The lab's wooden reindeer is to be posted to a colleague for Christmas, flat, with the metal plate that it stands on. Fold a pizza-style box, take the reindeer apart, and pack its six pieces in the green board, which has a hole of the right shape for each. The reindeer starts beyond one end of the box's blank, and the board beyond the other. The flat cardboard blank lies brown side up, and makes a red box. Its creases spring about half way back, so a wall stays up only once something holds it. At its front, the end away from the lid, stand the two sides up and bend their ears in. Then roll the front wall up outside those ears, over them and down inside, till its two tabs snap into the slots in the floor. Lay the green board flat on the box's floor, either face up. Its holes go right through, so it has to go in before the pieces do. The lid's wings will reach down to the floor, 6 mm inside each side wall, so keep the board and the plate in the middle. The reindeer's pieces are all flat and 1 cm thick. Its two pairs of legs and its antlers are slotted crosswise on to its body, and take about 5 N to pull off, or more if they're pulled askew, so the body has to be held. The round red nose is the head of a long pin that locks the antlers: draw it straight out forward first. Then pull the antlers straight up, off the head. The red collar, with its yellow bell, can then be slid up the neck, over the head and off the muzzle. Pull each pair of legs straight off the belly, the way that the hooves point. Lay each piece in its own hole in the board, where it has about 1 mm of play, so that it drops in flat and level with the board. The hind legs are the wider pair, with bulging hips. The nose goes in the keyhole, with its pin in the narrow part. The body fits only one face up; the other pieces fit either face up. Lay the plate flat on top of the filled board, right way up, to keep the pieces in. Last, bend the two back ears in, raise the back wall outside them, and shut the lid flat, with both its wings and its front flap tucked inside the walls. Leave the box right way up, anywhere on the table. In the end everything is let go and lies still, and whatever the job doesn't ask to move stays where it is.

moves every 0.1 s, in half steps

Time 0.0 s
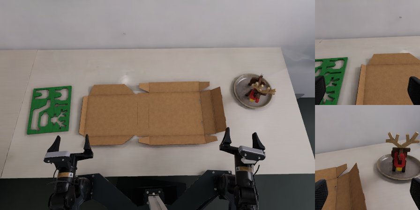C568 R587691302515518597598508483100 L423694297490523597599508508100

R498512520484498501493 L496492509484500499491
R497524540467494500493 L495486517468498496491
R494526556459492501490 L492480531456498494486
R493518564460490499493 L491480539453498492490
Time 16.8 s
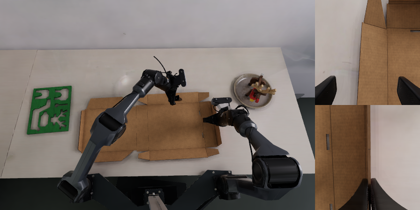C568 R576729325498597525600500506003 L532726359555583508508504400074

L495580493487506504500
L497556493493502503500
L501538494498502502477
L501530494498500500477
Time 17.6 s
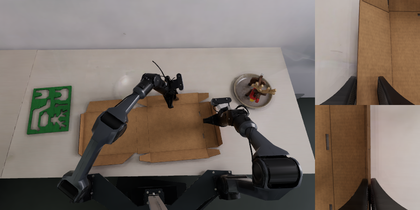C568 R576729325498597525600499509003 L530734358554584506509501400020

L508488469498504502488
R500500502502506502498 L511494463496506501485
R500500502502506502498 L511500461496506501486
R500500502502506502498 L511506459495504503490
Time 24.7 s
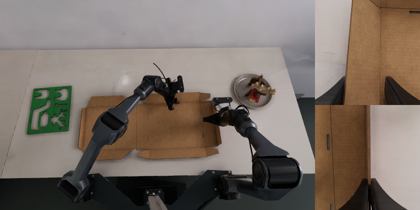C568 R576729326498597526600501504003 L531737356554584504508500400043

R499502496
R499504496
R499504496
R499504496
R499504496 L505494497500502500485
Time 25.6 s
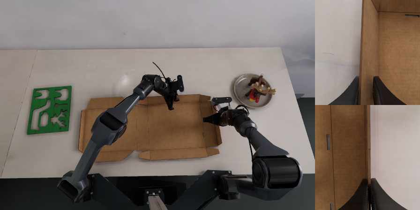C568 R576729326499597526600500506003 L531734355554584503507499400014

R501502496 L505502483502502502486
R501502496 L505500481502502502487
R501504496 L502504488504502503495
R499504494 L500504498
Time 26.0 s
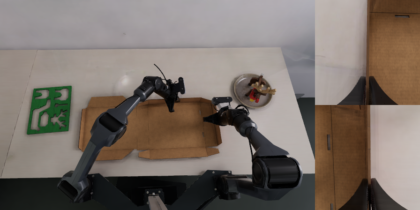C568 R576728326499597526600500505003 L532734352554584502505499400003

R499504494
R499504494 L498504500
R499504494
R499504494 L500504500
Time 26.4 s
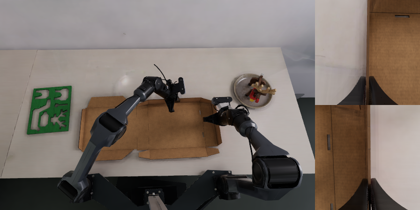C568 R576728326499597526600500505003 L532734352554584502506499400003

R499504494 L500504500
R499504494
R499504494 L500504500
R499504494
R499504494
R499504494
R499504496
R499504496
R501504496
R501504496
R501502496498498502528 L500504500498500500498
R499504496498498502528 L500506500
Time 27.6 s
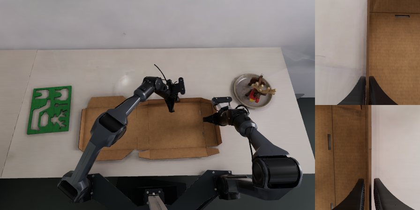C568 R576729326498597526600500506019 L532734352554584502506499400003

R499502496500500500519 L500508500494500499498
R503502496 L500510500492500499498
R502502498 L500508498492500499498
R504498501 L498508498494500501498
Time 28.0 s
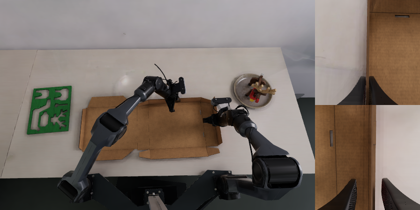C568 R576729325498597525600501506030 L532734352554584502506499400003

R504498503 L496508497
R504498503 L496508497
R504498503 L496508497
R504498503 L496508497
R504498503 L496508497
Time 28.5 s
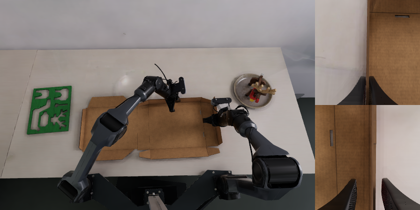C568 R576729325498597525600501506030 L532734352554584502506498400003

R504498503 L496508497
R502498502 L496508497
R502498502 L496508497
R502496502 L496508499
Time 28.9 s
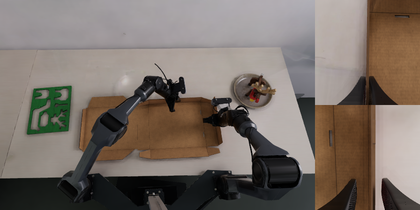C568 R576729325498597525600500506030 L532734352554584501506498400003

R500496502 L498506500
L498506500
R500470514493500515490 L498506500
R501442527488500530490 L496508499
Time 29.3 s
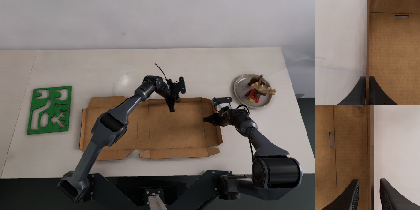C568 R577727327496597524600503505023 L533734352554584501506498400003

R492438554488500534491 L498506500
R480452566488498530500 L498506500
R478470565490498521500 L498508498
R477484569494498513492 L498506498
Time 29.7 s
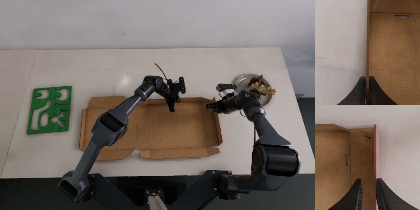C568 R575720337482596519598517504014 L533734352554584501506498400003

R476494575495498507492 L496506499
R473498581 L496508499
R478498557 L496508497
R478504557498500502493 L496508497
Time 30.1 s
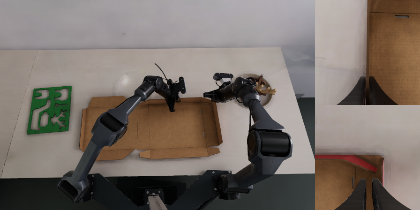C568 R572720349480596519598519504004 L533734352554584501506498400003

R477512563498500502493 L496508497
R476514569 L496508497
R482538544 L496508497
R491560519 L496508497
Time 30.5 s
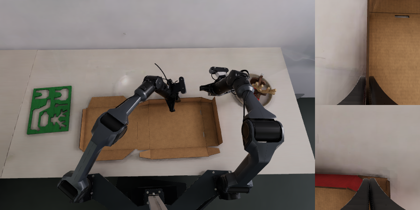C568 R569725358480596518598520503000 L533734352554584501506498400003

R492554490 L496508497
R488538476 L496508497
R482516464 L496506497
R478500462 L496508497
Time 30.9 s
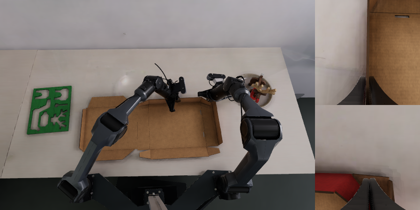C568 R569733353481597516598519502000 L533734352554584501506498400003

R478486462 L496508497
R479480460 L496508497
R483454471 L496508497
R485428481 L496508497
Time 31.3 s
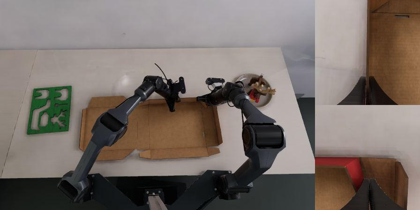C568 R566729348481597517598519504000 L533734352554584501506498400003

R488418467 L496508497
R489418449502500498500 L496508497
R491444427503498496520 L496506497
R491474413503498494520 L498506498
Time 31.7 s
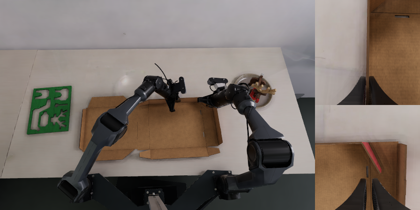C568 R565718339481596519598518504013 L533734352554584501506498400003

R491492405501498492513 L499506496
R493496438503500494500 L498506498
R494494442507500495521 L498506498
R495492438509500496521 L498506498
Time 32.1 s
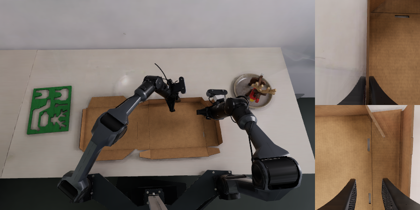C568 R564719326485597519599515504035 L533734352554584501506498400003

R494494422507500493510 L498506498
R494494444507500495500 L499506496
R496494442507500495520 L498506498
R495494436507500495520 L498506498
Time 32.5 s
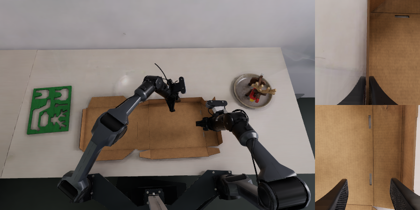C568 R563718315488597522599511505055 L533734352554584501506498400003

R494494422507502493510 L499506496
R494496442505502495500 L499506496
R497496438505502495520 L498506498
R497496428503500494520 L498506498
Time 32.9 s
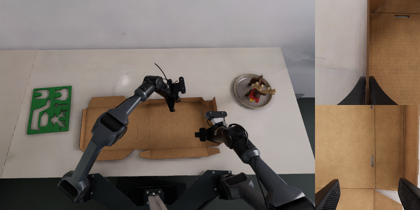C568 R562718304491596526600508505074 L533734352554584501506498400003

R497498414503500492510 L499506496
R500500433501502494500 L499506496
R502500433501502494520 L498506498
R501498427501502492520 L499506496
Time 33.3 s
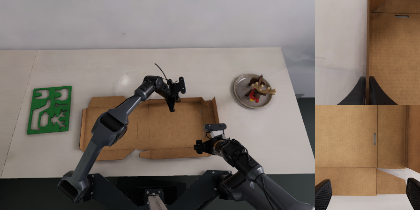C568 R561718293494596528600505506094 L533734352554584501506497400003

R502500421501502492510 L499506496
R508500434501504492500 L499506496
R508514455501506494500 L498506498
R509524471501506494500 L498506498
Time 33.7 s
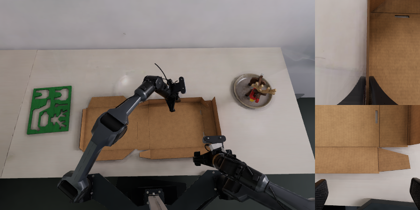C568 R560719283497596529600502506099 L533734352554584501506497400003

R508528479501504496500 L499506496
R505524485 L498506498
R500518490 L498506498
R499514494 L499506496
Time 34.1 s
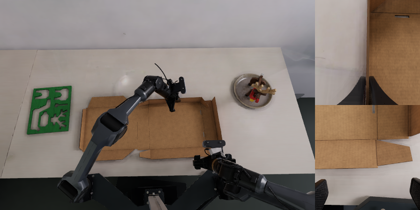C568 R561723280498596529600501504099 L533734352554584501506497400003

R499514494502500498500 L499506496
R499514494 L499506496
R499514492 L498506498
R501512494 L498506498
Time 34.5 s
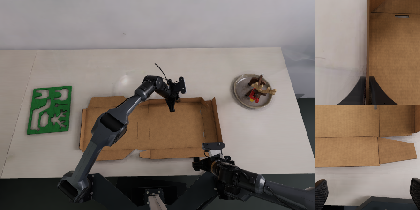C568 R560725279497595530600501504099 L533734352554584501506497400003

R503508496 L498506498
R502504500 L498506498
L498506498
L498506498
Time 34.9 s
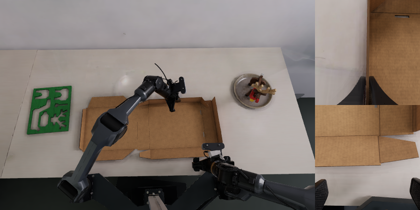C568 R560726278497595530600502504099 L533734352554584501506497400003

L501506496
L499506496
L498506498
L498506498
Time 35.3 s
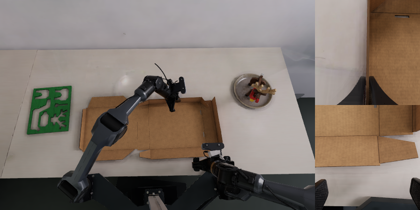C568 R561726279498595530600501504099 L533734352554584501506497400003

L499506496
L498506498
L498506498
L498506498
L499506496
R500524500 L499506496
R502546502 L498506498
R499564506 L498506498
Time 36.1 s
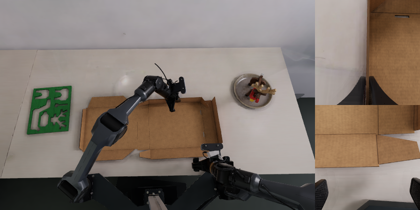C568 R561731279500595530600498505099 L533734352554584501506497400003

R495568507 L499506496
R492546511503502507500 L499506496
R492524513503502507500 L498506498
R493508515 L498506498
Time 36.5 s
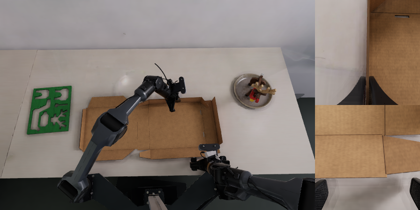C568 R560738280498595531600500505099 L533734352554584501506497400003

R498506514 L499506496
R498496514 L499506496
R497484518 L498506498
R496474522 L498506498
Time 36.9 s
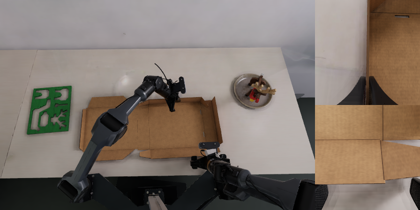C568 R561738282500595530600499506099 L532734352554584501506498400003

R492470523497504504500 L498506498
R491468527493504503500 L499506496
R490470531491504504500 L499506496
R490472533489502506500 L499506496
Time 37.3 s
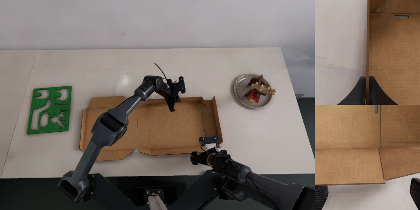C568 R561734286500597526600498505099 L532734353554584501506497400003

R490476533487502506500 L499506496
R491482525491502504500 L498506498
R490488525491502503500 L498506498
R489490527493504503500 L498506498
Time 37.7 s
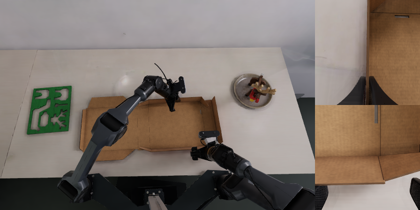C568 R561732289500598519600499505099 L532734353554584501506497400003

R491490529495504505500 L498506498
R492492521497502506500 L498506498
R493492519497502504500 L499506496
R490492523497504504500 L499506496
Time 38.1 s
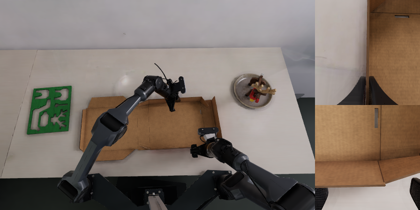C568 R561732291501599515600498506099 L532734353554584501506497400003

R491490527497504504500 L498506498
R491492527497504506500 L498506498
R490492521 L498506498
R491492515 L499506496
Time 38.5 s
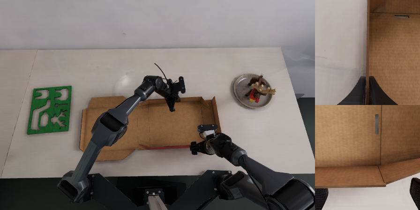C568 R561732293501599512600498506099 L532734353554584501506497400003

R492492513501504504500 L498506498
R492492513503504505500 L498504498
R492492513503504505500 L498504498
R492492511503504505500 L499506496
R492492511503504505500 L499504496
R492492511503504505500 L499506496
R492492513503504505500 L498506498
R492492513503504505500 L498504498
R492492511503504505500 L498504498
R492492511504504503500 L499506496
R492492511504504503500 L499504496
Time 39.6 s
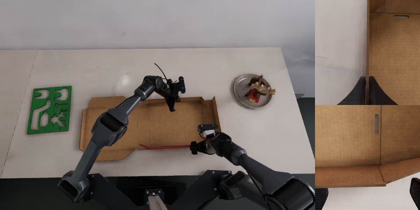C568 R561732293501599511600498505099 L532734353554584501506497400003

R493492519503488505500 L499504496
R493492527503470505500 L499506496
R492492535505458505500 L501506496498498500498
R491494537505454505500 L499506496
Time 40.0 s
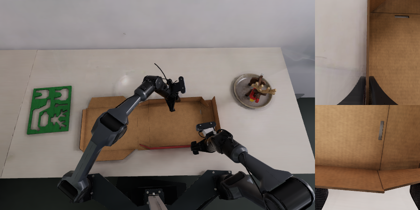C568 R561732295499600510598499521099 L532734353554584502507498400003

R494494533507466505500 L499504496
R495494528507480505500 L499504496
R498494514507508505500 L501506496
R499494504505530505500 L501506496
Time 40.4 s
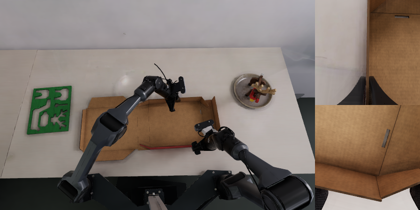C568 R561732297497600510595500530099 L532734353555584502507498400003

R501494496505546505500 L501504496
R504494491505550505500 L501504496
R506494487505552505500 L501504496
R509494485505552505500 L501504496
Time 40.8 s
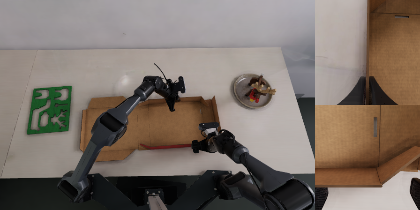C568 R562732294499599510600501504099 L532734353555584502507498400003

R522496490505542507500 L499504494
R537498496506532511500 L501504494
R548500503508520514500 L499506494
R550502505507514518500 L499506494
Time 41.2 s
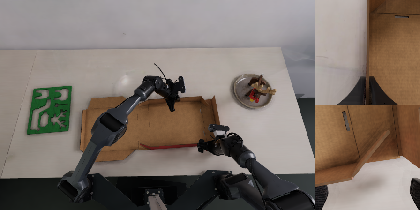C568 R569733292497599510599505486099 L532734353555584502508498400003

R540500515507496519500 L501504494
R531500522509480520500 L499504494
R515500527509466518500 L499506492
R507502530507458516500 L501506492
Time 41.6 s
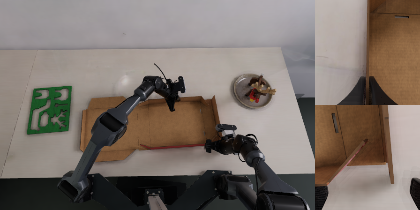C568 R574734293485598510599515497099 L532734353555584502508498400003

R502500533505454515500 L501504494
R500498533503454515500 L499504494
R498498532503454515500 L499504494
R496498532503456515500 L499506492
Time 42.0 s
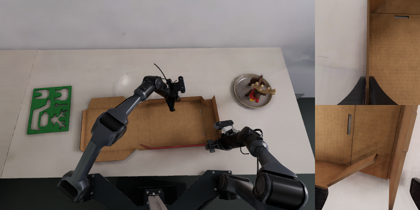C568 R574735297475597504594524524099 L532734353555584502508498400003

R483498525503466515500 L499506492
R470498519501476516500 L499504494
R463496516502488513500 L501504492498498502498
R459494513503496509500 L501504492
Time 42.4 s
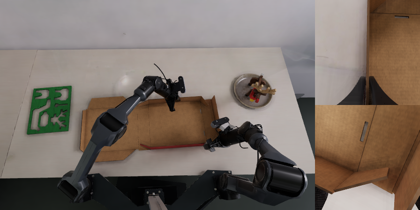C568 R571735299468595500588530537099 L532734353555584502508498400003

R461488511506500499500 L502506490498496502498
R465484512508502489500 L504504491
R468480510511504484500 L506506489498494502498
R470480509513502484500 L509506485496494501498
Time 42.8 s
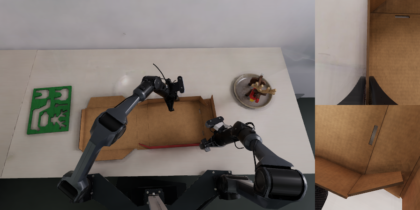C568 R567734299475597501590523537100 L531734353554584503508499400003

R472480509512502488500 L511506484494492501498
R474482510512500490500 L513506484494492501498
R474482510512500492500 L515506482494492501498
R472482509512500492500 L515506482492490501498
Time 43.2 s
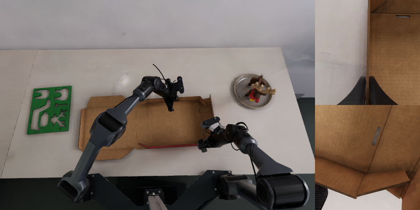C568 R565733299484599503591514538100 L531734353554584504507500400003

R472482511511500494500 L515506482492490501498
R476486510509502497500 L515506482492490499498
R479488513508502501500 L515506482492490499498
R482490511507502505500 L515506482492490501498
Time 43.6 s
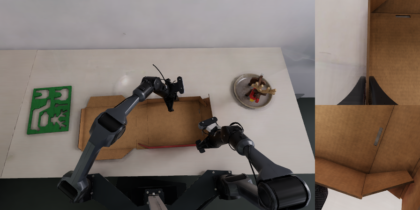C568 R564732298488599505592509539100 L531734353554584505507501400003

R483490513507502505500 L517506483490490500498
R483490513507500505500 L517504483490490498498
R483490513507502505500 L517504483490490498498
R483490513507502505500 L517506483490490500498
R483488513507502505500 L515506482490490500498
R483490513507502505500 L517504483490490498498
R483490513507502505500 L517504483490490498498
R483490513507502505500 L517504483490490500498
R483490513507502505500 L517506483490490500498
R483490513507502505500 L517506483490490500498
R486490512507500505500 L517504483490490498498
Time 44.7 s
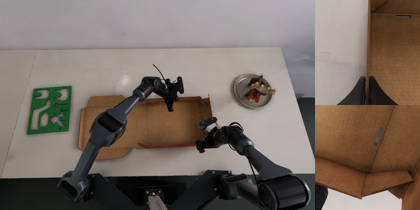C568 R563732298488599505592509538100 L531734353554584505507501400003

R486490512507500505500 L517504483490490498498
R488490512507500505500 L517506483490490498498
R488492512507502505500 L517504483490490498498
R490492512505502505500 L517504483490490498498
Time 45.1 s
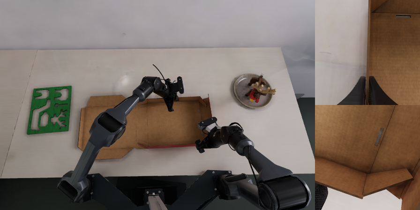C568 R563732298488599505592509538100 L531734353554584505507501400003

R490492512505500505500 L517506483490490498498
R490492512505500505500 L517506483490490498498
R479490513508500501500 L518506481490490498498
R471490513508502499500 L518506481490488498498
R463490514509502497500 L520506481490486498498
R463490516509500497500 L522506480488486498498
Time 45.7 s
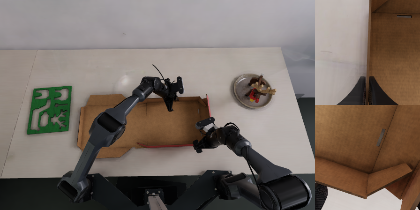C568 R560731298491599506593507537100 L530734354554584506507502400003

R459490515510500500500 L524504478488484498498
R457492515508498499500 L525506476488484498497
R469494515508500501500 L525504476488484498497
R473496513506500501500 L525504476488486498497
